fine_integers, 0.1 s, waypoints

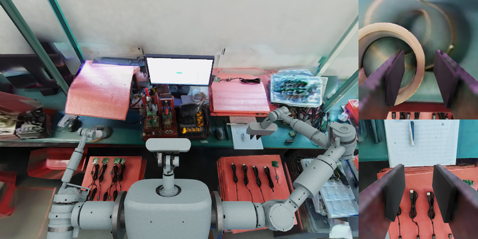R 534 -534 177, 13 0 -99, -4 -100 0, 33. L 627 556 26, 42 -1 -91, -1 -100 0, 37. Camera -121 -42 1389, 55 0 -84, 0 -100 0
53418,-53442,17702,31327,-684,2043,3301,62678,55598,2613,30625,-81,6777,3653

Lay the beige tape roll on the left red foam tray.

53397,-53660,17619,31309,-696,2111,3235,62685,55572,2603,30648,-126,6895,0
